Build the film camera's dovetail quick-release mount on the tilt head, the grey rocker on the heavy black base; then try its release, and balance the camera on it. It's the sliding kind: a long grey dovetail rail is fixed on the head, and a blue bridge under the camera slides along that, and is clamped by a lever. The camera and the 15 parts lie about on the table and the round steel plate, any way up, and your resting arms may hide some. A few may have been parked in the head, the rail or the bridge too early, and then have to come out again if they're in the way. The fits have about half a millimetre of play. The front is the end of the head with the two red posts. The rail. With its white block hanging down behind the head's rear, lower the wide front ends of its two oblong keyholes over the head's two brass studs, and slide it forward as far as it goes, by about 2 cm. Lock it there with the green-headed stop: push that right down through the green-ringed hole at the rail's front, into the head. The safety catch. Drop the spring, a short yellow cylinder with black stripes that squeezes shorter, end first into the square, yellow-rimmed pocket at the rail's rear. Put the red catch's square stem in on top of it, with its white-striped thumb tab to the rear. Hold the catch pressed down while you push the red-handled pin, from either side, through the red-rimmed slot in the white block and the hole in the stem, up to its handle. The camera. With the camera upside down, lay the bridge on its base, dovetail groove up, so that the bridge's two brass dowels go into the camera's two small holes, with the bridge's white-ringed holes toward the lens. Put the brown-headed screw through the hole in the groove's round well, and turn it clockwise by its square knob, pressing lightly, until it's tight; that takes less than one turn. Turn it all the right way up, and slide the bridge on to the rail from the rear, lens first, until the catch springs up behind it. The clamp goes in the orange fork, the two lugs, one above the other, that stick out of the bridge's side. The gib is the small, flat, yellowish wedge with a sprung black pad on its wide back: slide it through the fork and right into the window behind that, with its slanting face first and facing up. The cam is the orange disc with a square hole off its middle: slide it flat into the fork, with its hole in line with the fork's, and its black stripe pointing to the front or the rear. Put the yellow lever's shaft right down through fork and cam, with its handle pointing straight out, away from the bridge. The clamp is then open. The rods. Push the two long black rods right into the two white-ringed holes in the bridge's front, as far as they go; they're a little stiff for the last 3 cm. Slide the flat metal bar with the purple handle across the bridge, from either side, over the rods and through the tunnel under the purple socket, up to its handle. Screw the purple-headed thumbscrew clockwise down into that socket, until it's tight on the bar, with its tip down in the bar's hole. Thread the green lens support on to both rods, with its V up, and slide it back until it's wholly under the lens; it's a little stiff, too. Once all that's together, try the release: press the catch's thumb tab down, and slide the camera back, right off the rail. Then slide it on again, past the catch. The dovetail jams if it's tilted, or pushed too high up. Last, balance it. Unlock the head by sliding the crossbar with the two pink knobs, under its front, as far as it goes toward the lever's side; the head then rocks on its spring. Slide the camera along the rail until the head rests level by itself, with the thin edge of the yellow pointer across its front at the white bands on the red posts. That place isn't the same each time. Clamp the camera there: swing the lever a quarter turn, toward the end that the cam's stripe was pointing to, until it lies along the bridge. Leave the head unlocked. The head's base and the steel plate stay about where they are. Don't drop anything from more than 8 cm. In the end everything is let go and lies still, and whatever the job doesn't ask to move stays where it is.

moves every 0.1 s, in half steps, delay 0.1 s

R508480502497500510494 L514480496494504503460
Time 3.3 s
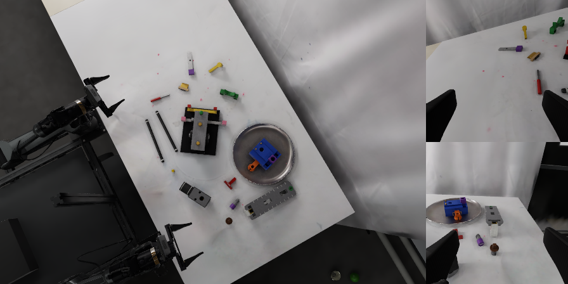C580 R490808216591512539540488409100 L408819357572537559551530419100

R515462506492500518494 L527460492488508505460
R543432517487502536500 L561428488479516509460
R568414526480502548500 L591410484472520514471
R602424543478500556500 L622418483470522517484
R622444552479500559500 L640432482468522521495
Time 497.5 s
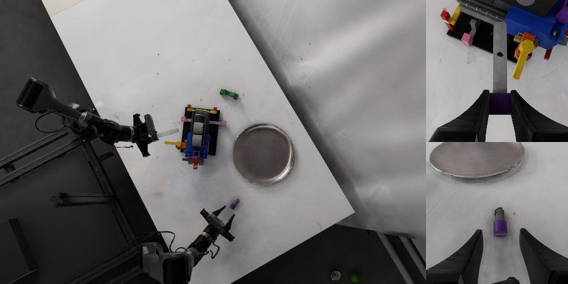C580 R520849238558549565574500433042 L447825307552586506520494402023

L487562445512552507490
L521550479510526508490
L543534492506510506490
L539516496
L526506494
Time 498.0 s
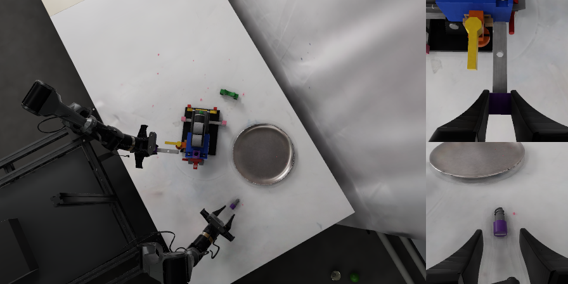C580 R520849238558549565574500433042 L448833297549587495490500400024

L512504495
L506504497
L505504496
L505502496
L505502496
L505504496
L505502496
L505502496
L505504496
L505504496
L505502496
L505502496
L505504496
L505502496
L505502496
L505504496
L505504496
L505502496
L505502496
L505504496
L505502496
L505502496
L505504496
L510502494
L517502494
L520502493
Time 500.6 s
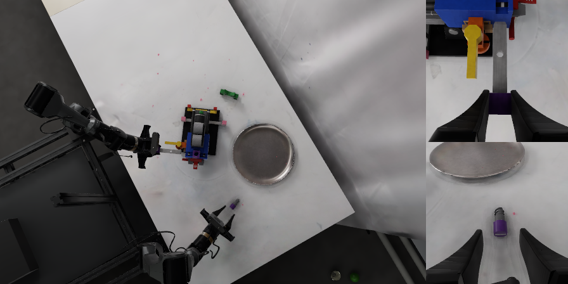C580 R520849238558549565574500433042 L450833297550587495490500401024

L519502495
L516502495
L516504495
L516504495
L516504495
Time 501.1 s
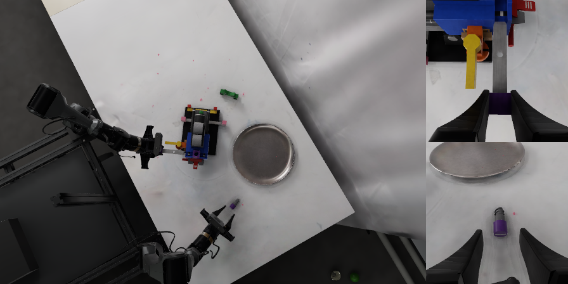C580 R520849238558549565574500433042 L453832297550587495490500401024

L516504495
L519504495
L521504496
L523504497
L518504496
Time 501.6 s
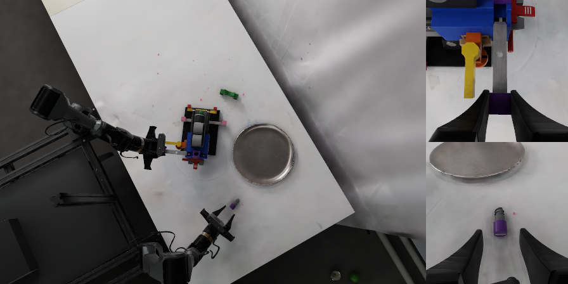C580 R520849238558549565574500433042 L455833296550587495489501401024

L518504496
L520504497
L517504498
L513504498
L508504498
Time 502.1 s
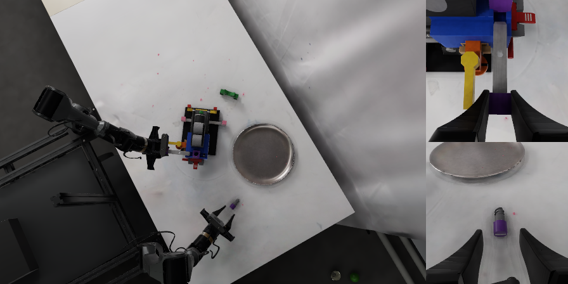C580 R520849238558549565574500433042 L458833296550587495489500401024

L505504498
L505504498
L505504498
L505504498
L505504498
L505504498
L505504498
L503502499
hold
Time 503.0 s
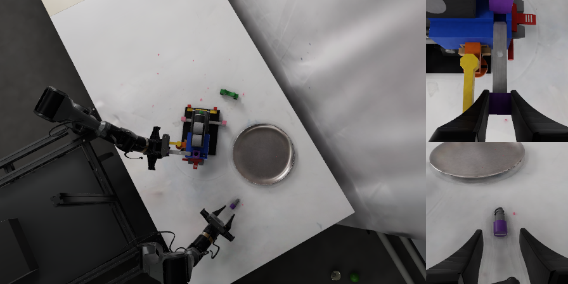C580 R520849238558549565574500433042 L459833296549587495490500401024

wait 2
L507500499
L513500498
L517500498
L517500498
L517500498
L517500498
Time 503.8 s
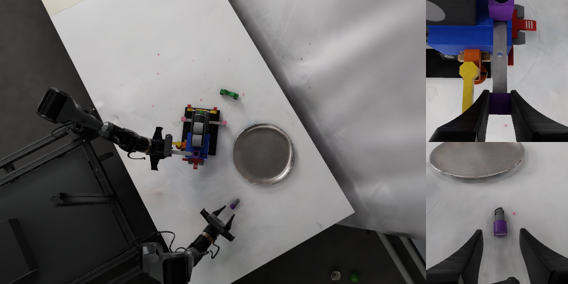C580 R520849238558549565574500433042 L462833295549587495490500400024

L512500500
L512500500
L513500498
L514500499
L514500499
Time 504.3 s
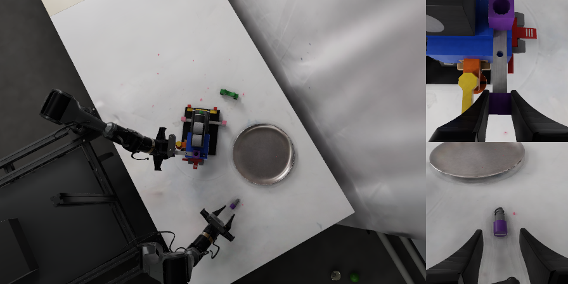C580 R520849238558549565574500433042 L465833295550587495490500400024

L514500499
L512500500
L512500500
L514500499501500498490
L512500500
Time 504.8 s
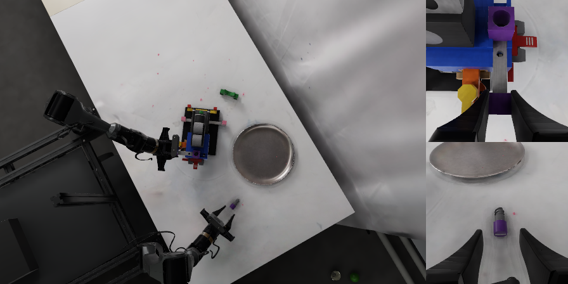C580 R520849238558549565574500433042 L468833295550587495490499400024

L513500498
L517498498
L516498500
L516498500
L514498499
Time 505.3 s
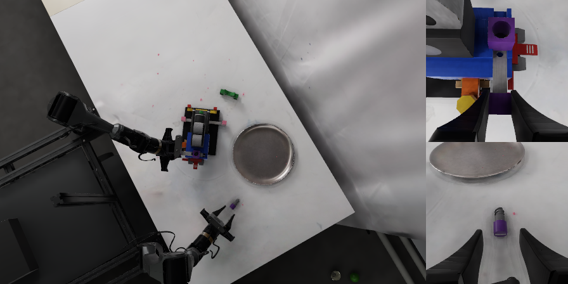C580 R520849238558549565574500433042 L471833294550586495490500400024

L514498499
L514498499
L514498499
L512498500
L510494499
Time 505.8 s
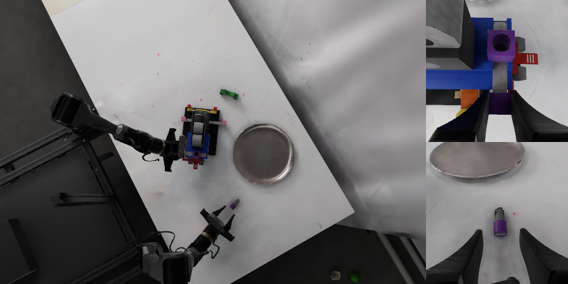C580 R520849238558549565574500433042 L474833294550586495490500400024

L514490496500502496490
L518486496499502493490
L521484496498502492490
L521484496498502492490
L521484496498502492490
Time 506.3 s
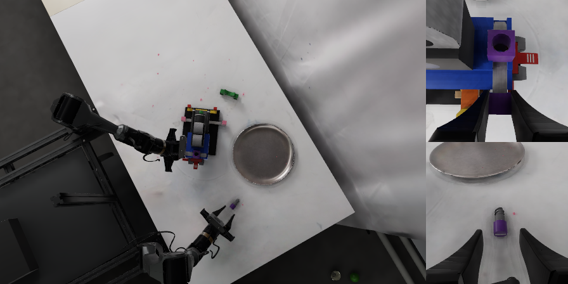C580 R520849238558549565574500433042 L474833294549587495491500400024

L500500500500500500490
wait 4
L500498500
L500498500500500500514
L500500500500500500505
hold
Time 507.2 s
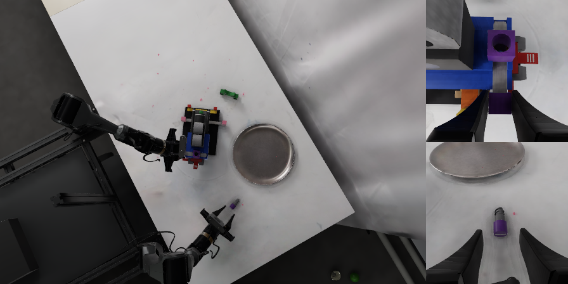C580 R520849238558549565574500433042 L474833294549587495491500400029

hold
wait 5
L495498497
L488498498
L488498498
L490498501500500500485
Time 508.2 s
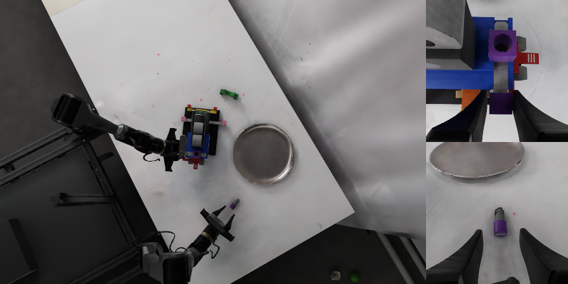C580 R520849238558549565574500433042 L474833294549587495491499400029

L490500501500500500485
L490500501502500501491
L490500501502500501491
L490500501501500503491
L490500501
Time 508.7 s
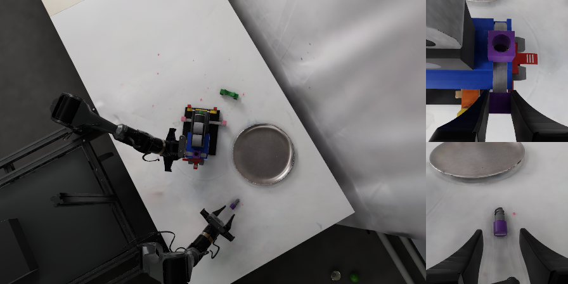C580 R520849238558549565574500433042 L474833294550586495491499400024

L490500501
L496500503
L501498503
L506494501501500498490
L509492500
L507492499
L507492499
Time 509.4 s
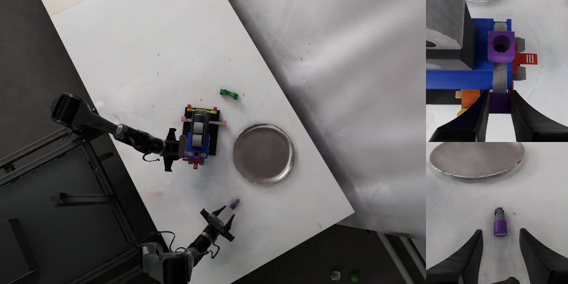C580 R520849238558549565574500433042 L474833294550586495491499400023

L505494498
L505494498
L505494498
L505494498
L505492498
L505494498
L504494497
L504494497
L504494500
L504494500
L504494500
L503494499
L504494497
L503494499
L503494499
L504494500
L503494499
L503494499
L504494497
L503494499
L503494499
L504494500
L504494500
L508492498499500497490
L511492497498500495490
L513490498
L516488495498502495490
L515488497498502495490
L515488497498502495490
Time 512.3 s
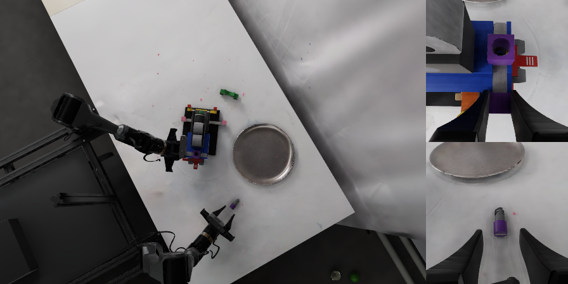C580 R520849238558549565574500433042 L475833294550587495491500400023

L514488496498502495490
L514488496498500495490
L514488496497500494490
L514488496497500494490
L514488496498502495490
L514488496498502495490
L514488496497500494490
L514488496497500494490
L515488497497500494490
L515488497497500494490
L514488496497502494490
L514488496497500494490
L515488497498500495490
L514488496497500494490
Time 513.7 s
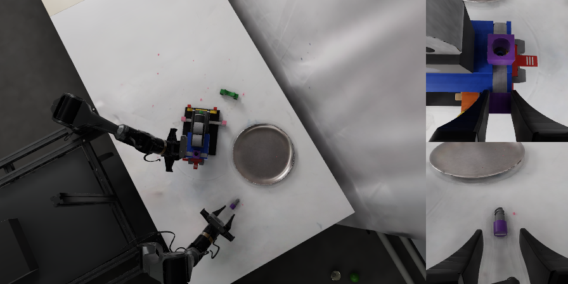C580 R520849238558549565574500433042 L475833294550587495491499400023

L514488496498502492490
L514488496499502493490
L514488496497500494490
L514488496497500494490
L514488496499502493490
L514488496499502493490
L514488496497502494490
L514488496497502494490
L514488496497500494490
R509510509 L510492499500500496514
R515520518 L504496500498500499512
R525526525 L504496500498500499507
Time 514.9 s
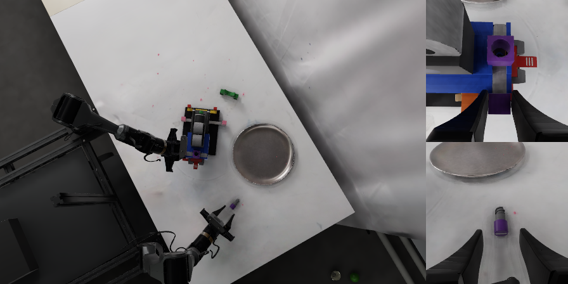C580 R520850238558550565574501433042 L476832294550586494490499400030

R533524527
R535520531 L499504502
R535520531
R525512521 L489488503
R517504511 L480478503
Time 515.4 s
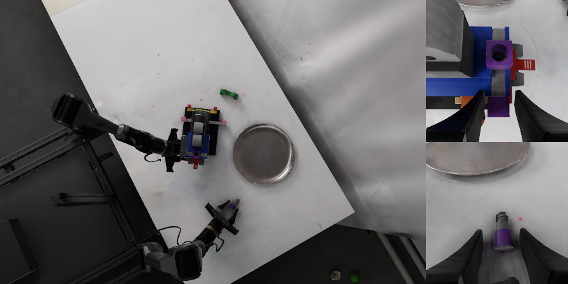C580 R525855244557550565574502433042 L476832293551586494490499401034

R509498505 L476474503501500503500
R507498504 L475478504
R507498504 L475484504502500505500
R507498504 L477486503
R507498504 L478488502
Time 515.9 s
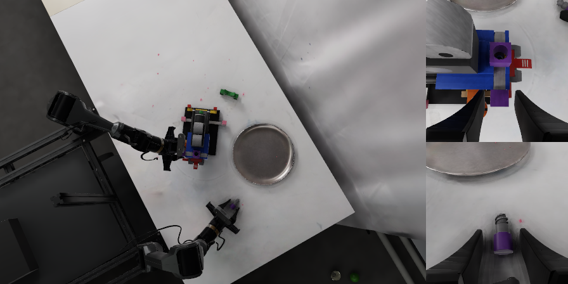C580 R526856244558550565574501433042 L474826294552585494490499400034

R507498504 L478490502
R505498503 L478490502
R503498502 L480490503
L483496502
L486502501502500505500
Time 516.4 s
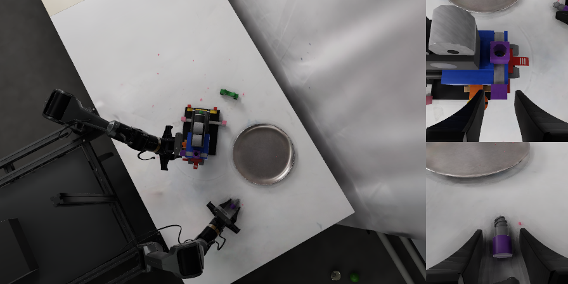C580 R526856245558549565574501433042 L472823294552585494490499400034

L487504502
L488504500
L488502500
L490502501
L490502501
L490502501
L490502501
L490502501
L490502501
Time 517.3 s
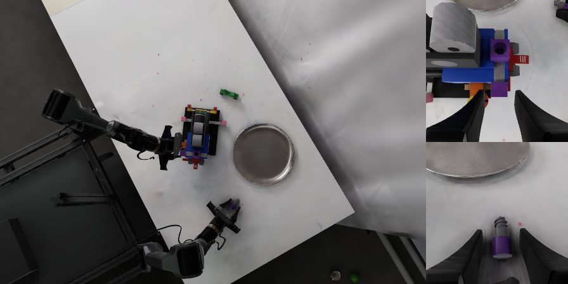C580 R526856245558549565574500433042 L471823295551586494490499400034

L493504501
L494504499
L496504500
L497504501
L497504501
hold
L497502501
L497504501
L497504501
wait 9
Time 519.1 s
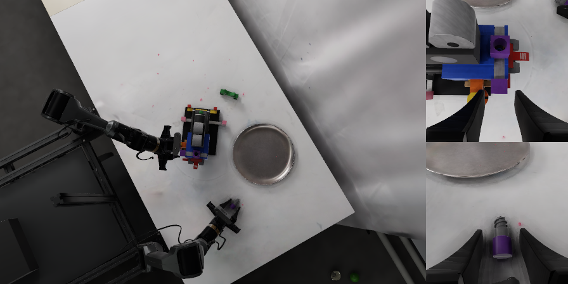C580 R526856245558549565574500433042 L470823295550587494490499400034

R500500500500500500466
R500500500500500500466
R500500500500500500480
R500500500500500500489
R500500500500500500489
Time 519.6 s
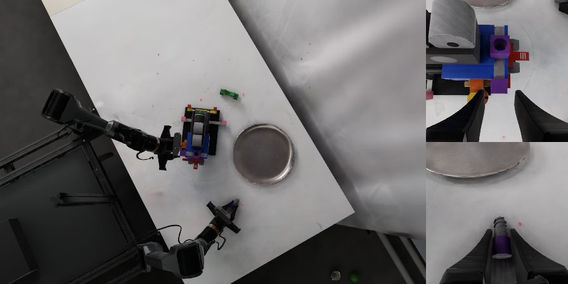C580 R526856245558549565574500433019 L470823295550587494490499400034

R500500500500500500489
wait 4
R500478500 L500500509513512501500
R500456500 L499502518524522502500
R489456496482492492490 L503506552537532507506
R473468494463482484490 L510508585546538512506
R466482508438464472490 L520512621539532517500
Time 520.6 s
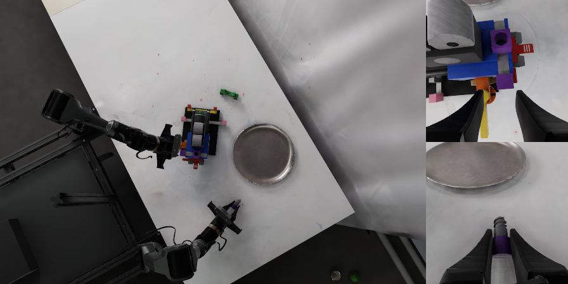C580 R527849244559550563575495434019 L469824298547588499478510403038

R468488521422452463490 L525516644529522523500
R474482534416442458490 L528518651511510522500
R486472538416440453490 L529518649497502521500
R486458542417436452490 L536516646486496513500
R482450545417436452490 L540514641480494507500
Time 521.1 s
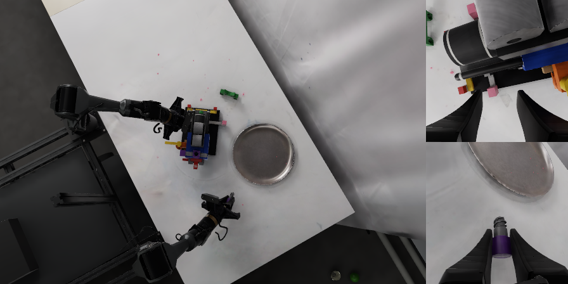C580 R521844252553565554583448482020 L475827328535594505466518408039

R474440547419434453490 L551510638476492498500
R466434550420432455490 L559508636474492493500
R454424550420432458490 L576512627476494485500
R445416550420428458490 L586516621478498481500
R430408548421426461490 L601530590484504480500
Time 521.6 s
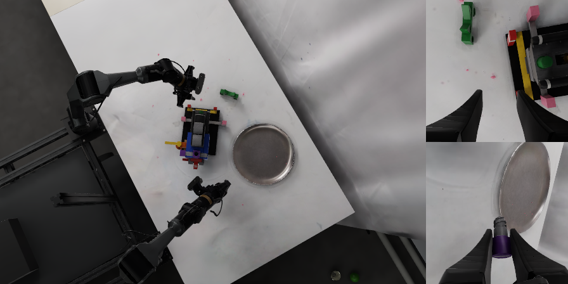C580 R515831264552575542552434554020 L487830357538592492473503404039

R416406547424424464490 L608538565488508480500
R403406547422422471490 L599542528494510485500
R395408545423422473490 L585542499497512489500
R399428558426426482490 L562544487498508495500
R407454569427432487490 L547548481499506497500
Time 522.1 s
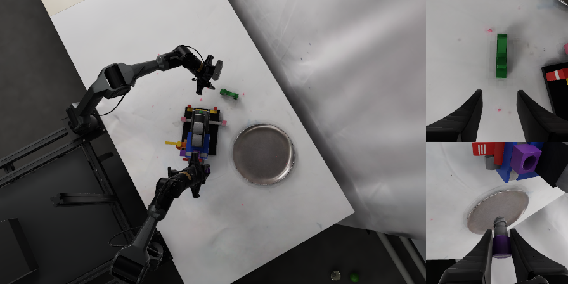C580 R496811279550581531493468595020 L507839367547587485469500405039

R444498572442454493490 L527532488
R476530564458474497490 L518514496
R498554536477492501490 L512500502
R505566512487500499490 L510494506
R504546497493502501490 L508496507
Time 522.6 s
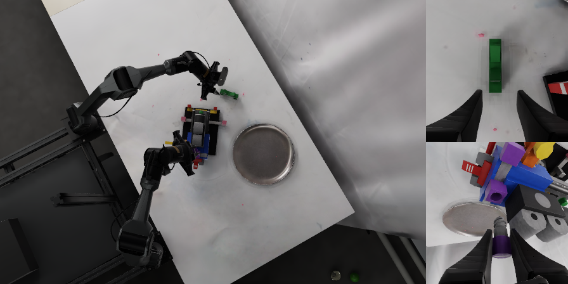C580 R487812293546587519466498594020 L510845364546587483466499406039

R505526496 L508496507
R505510496 L506496506
R506504494 L506496506
R504506493 L508496507
R504504493 L506496506
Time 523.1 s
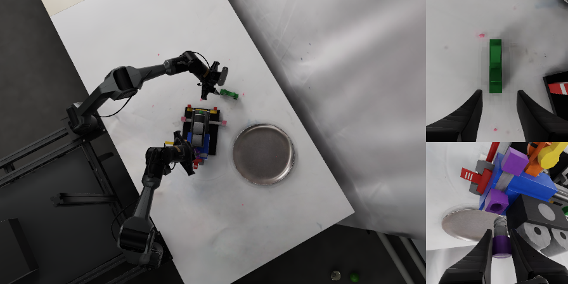C580 R487816293545587518466499594020 L510844364546587483466500406039

R504504493 L506496506
R506504494 L506496506
R506504494 L506496506
R505504496 L506496506
R503502495 L506498506
R505502496 L504498505
R505502496 L503500504
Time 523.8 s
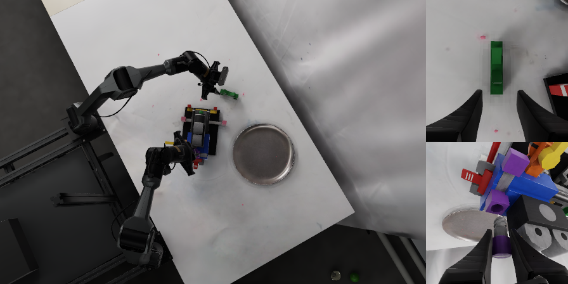C580 R487816293545587517466499594020 L511844364547587483467500406039

R505502496
R505502496
R505502496
R505502496
R503502495
R500502496
R499502497
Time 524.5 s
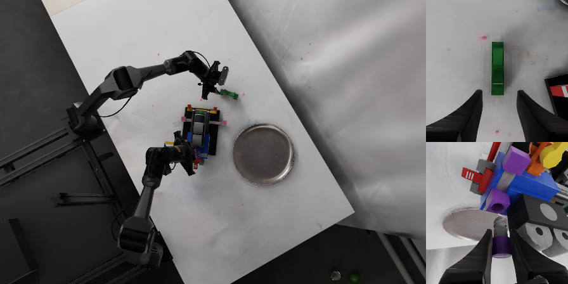C580 R487816293546587517466500594020 L511844364548586483467500406039

R499502497
R500502496
R500502496
R499502497
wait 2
R499506497
R501512498
R501518498
R500520500
R499518502
R499514502
R501512503
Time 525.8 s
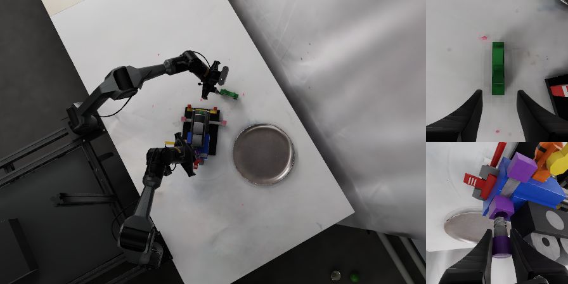C580 R488819292546587516467501594020 L511844364548586484467500406039

R501512503
R499514502
R499514502
R499510502
R499510502
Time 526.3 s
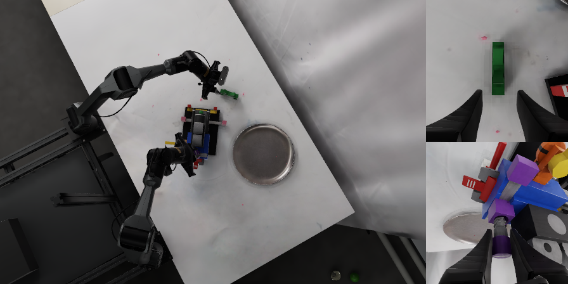C580 R488821292546587516467500594020 L511844364548586484467500406039

R496510503
R496510503
R497510501
R497510501
R497508501
R497510501
R497510501
R497510501
R497510501
R497508501
R497506501
R497502501
R497500501
R496498503
R495496502
R495492502
R497492501
R497492501
R496492503
R496492503
R496492503
R496492503
R497494501
hold
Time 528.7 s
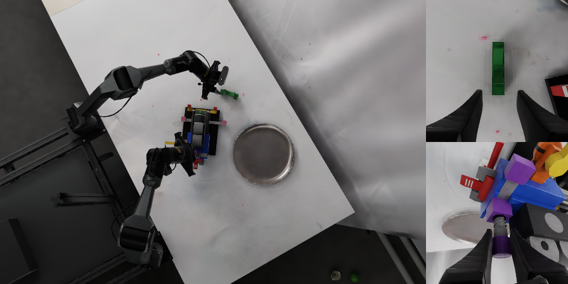C580 R487820293546587517467499594020 L511844364548586484467500406039

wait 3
R500500500
R500504500
R500506500
R500508500
R500510500
R500512500
R500514500
R500514500
R500514500
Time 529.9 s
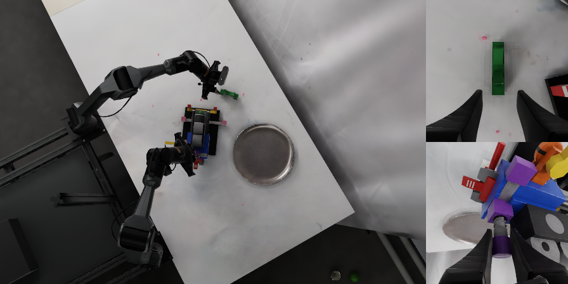C580 R487820292546587516467500594020 L511844364548586484467500406039

R501512503
R501510503
R501510503
R501510503
R501510503
R501510503
R502508501
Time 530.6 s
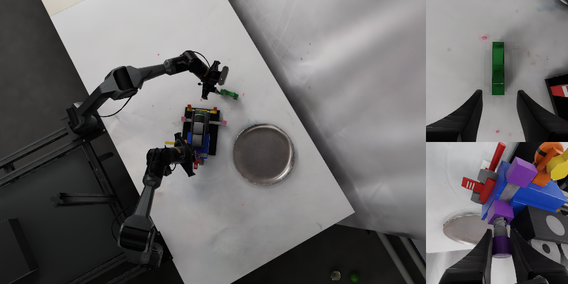C580 R487821293546587516467500594020 L511844364548586483467500406039

R500508500
hold
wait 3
R500504500
R500508500
R500510500
